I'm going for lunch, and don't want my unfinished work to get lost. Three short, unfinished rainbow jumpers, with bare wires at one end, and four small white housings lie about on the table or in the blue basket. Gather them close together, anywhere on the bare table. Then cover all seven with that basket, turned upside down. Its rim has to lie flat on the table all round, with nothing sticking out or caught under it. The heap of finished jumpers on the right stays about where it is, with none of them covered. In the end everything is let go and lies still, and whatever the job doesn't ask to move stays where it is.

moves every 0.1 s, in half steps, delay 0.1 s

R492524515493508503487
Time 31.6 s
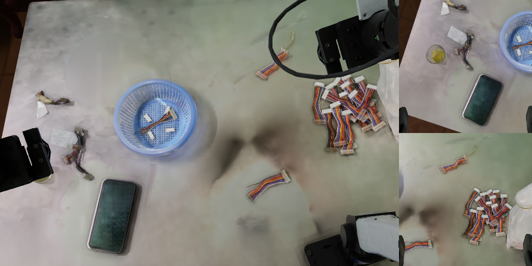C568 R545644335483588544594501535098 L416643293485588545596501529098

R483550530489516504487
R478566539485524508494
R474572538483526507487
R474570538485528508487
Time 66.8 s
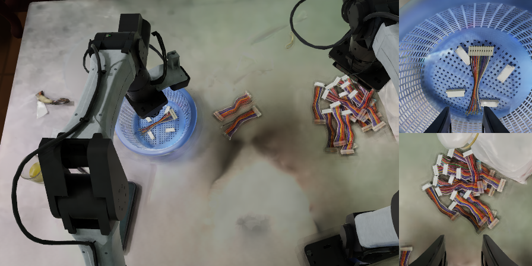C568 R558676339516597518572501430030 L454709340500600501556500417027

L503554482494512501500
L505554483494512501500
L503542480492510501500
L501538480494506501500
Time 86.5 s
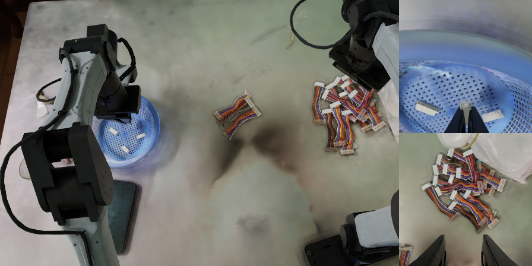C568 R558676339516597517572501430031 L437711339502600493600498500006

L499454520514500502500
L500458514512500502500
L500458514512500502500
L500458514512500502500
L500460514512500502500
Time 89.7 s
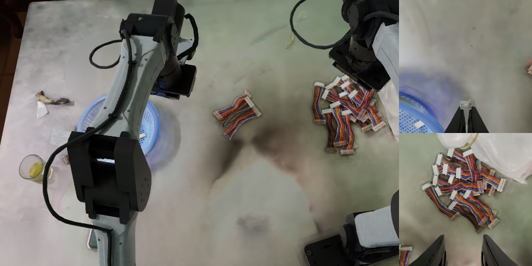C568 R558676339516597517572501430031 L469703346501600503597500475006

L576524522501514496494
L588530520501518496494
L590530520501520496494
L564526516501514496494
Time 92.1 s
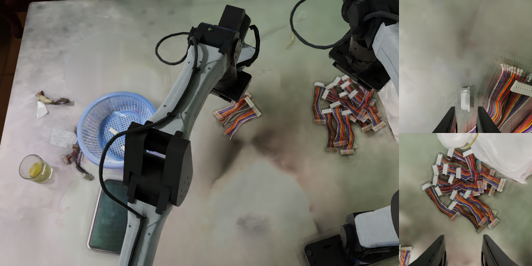C568 R558676339516597517572501430031 L495717352504600509586501450018

L505524497494504497500
L504514499
L504502503
L501496504
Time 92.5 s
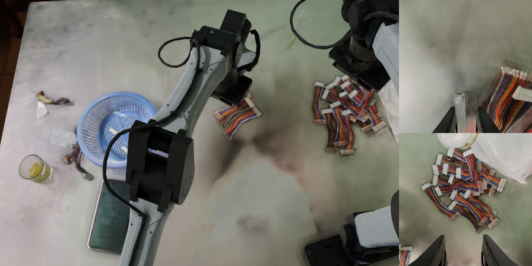C568 R558676339516597517572501430031 L496720351504600505585499448018

L499496504
L499496504
L499496504
L499496504
L499496504
L499496504
L499496504
L499496504
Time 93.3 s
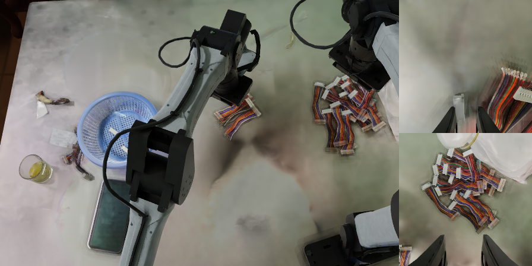C568 R558676339516597517572501430031 L496720351505600506585499448018

hold
hold
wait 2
L496462499500496502500
L496424499500494502500
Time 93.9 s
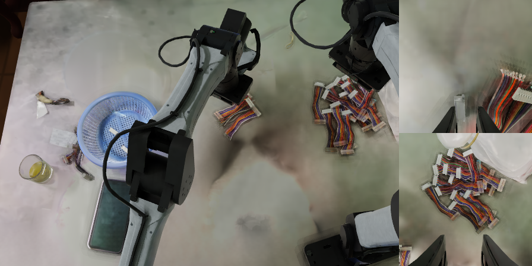C568 R558676339516597517572501430031 L496718351505600506585499448018

L470410497500478498500
L446418496502464498500
L420450481498456500500
L404454477498454498500
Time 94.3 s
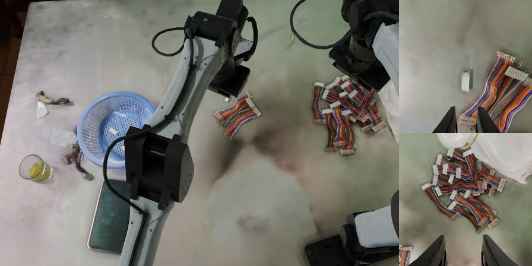C568 R558676339516597517572501430031 L491710350504600503591498458018

L414458479500460498500
L417466473500460498500
L420476469498462498500
L424478468498464498500
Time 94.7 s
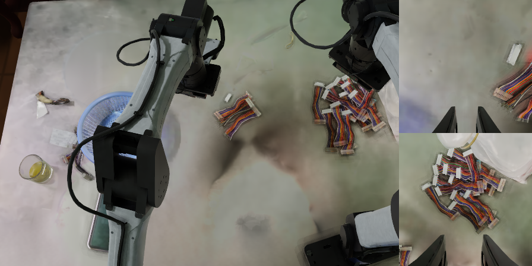C568 R558676339516597517572501430031 L477708347504600503597497477018

L421478472500462498500
L417478471500462500500
L426478470500464500500
L422478470500464500505
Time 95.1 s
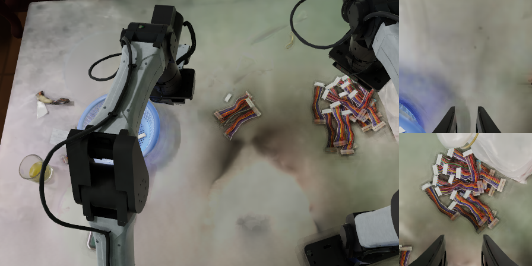C568 R558676339516597517572501430031 L464708344503600502600497495018

L418478469500462500505
L424478470500464500500
L422480470500460500500
L420482467500456500500
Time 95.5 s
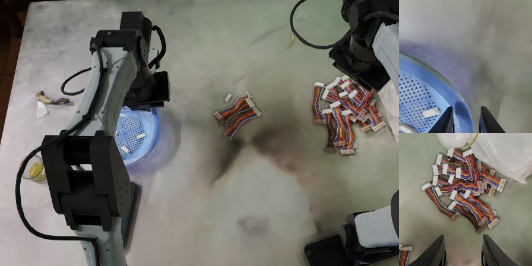C568 R558676339516597517572501430031 L451708341503600501599497514023

L443480473500466500500
L445480473500462500500
L445480473500458500500
L444482471500452502500
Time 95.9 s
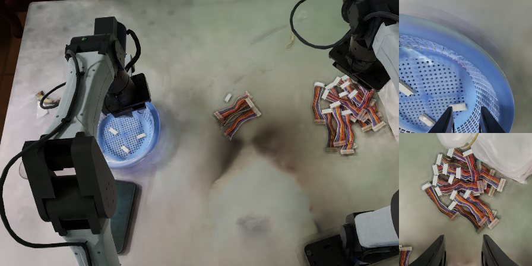C568 R558676339516597517572501430031 L442708338503600500595497532023

L440482472500446502500
L449482474500444502500
L457482475500446502500
L471480477500460502500
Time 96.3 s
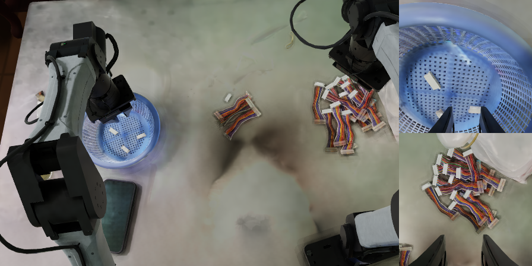C568 R558676339516597517572501430031 L434708336503600500583497555023

L473480478499460504500
L475480478499458504500
L477480478499462504500
L475480478497460504500
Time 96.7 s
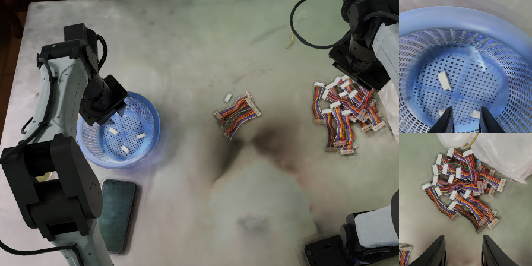C568 R558676339516597517572501430031 L431708336503600500572498569023

L475482478497458504500
L477482480499462506500
L476482482499468506500
L475482480499472506500
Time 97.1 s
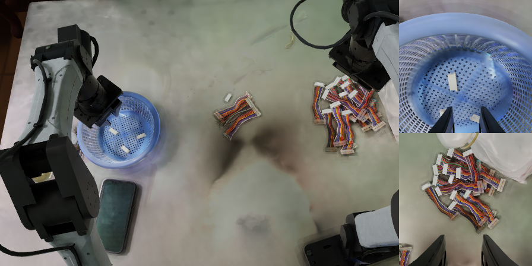C568 R558676339516597517572501430031 L429708335503600500560498580023

L476482482499480506500
L480482483499486506500
L486482484499492506500
L488482484499494506500
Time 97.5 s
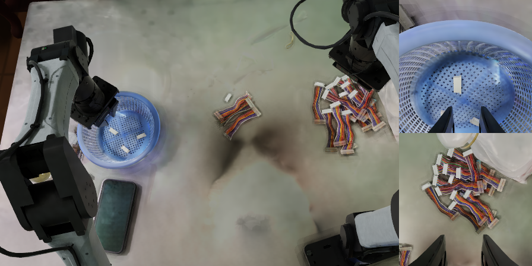C568 R558676339516597517572501430031 L427708334503600500554499584023

L488482484499496506500
L488482484499496506500
L490482488
L494486489
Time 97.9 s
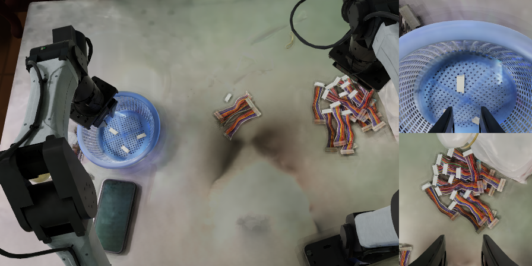C568 R558676339516597517572501430031 L426707334502600500553500585023

L497496491
L499502494
L501504496
hold
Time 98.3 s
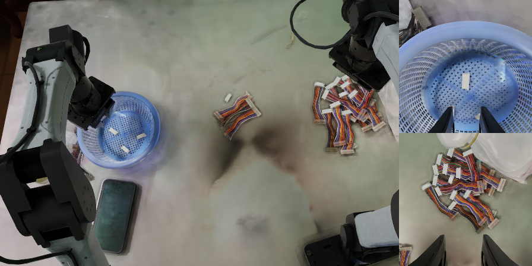C568 R558676339516597517572501430031 L426706333500600499553500585023

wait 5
L502526498500504498500
L503548494500506498500
L503562494500510498500
L505562495500512498500
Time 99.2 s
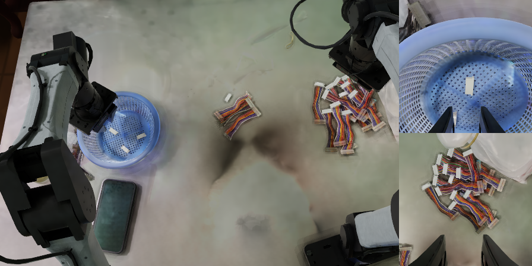C568 R558676339516597517572501430031 L426712331501600499554501584023

L504554499500510498500
L504548499498508498500
L504542499498506498500
L505542497
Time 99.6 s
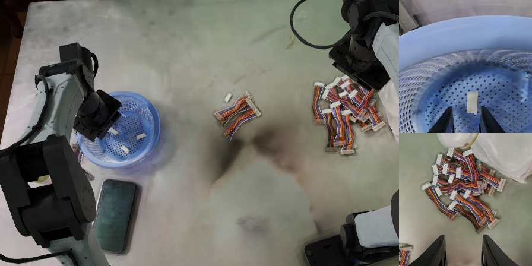C568 R558676339516597517572501430031 L426718331500600500556500583023

L505540493496504497500
L505536495
L505530497496504497495
L504524501496504497495
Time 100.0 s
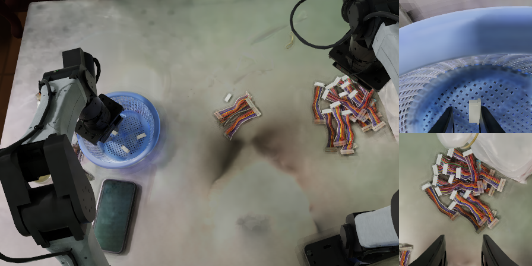C568 R558676339516597517572501430031 L426720330500600500556500583021

L504522501496504497495
L504522501496504497495
L504522501496504497495
L504522501496504497495
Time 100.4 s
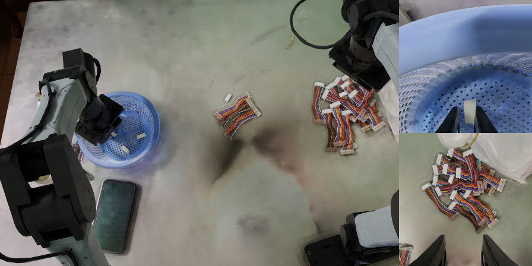C568 R558676339516597517572501430031 L426720330500600500556500583013

L504522501496502497495
L502520500496502499495
L500520498496500499495
L500520498496500499495
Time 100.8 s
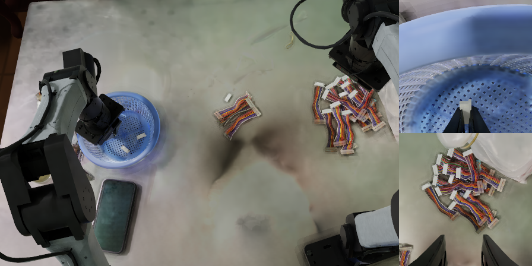C568 R558676339516597517572501430031 L426720330501600501557499582007

L500520498496500499495
L502520498496500499495
L502520498496500499508
L500518498
L500518498
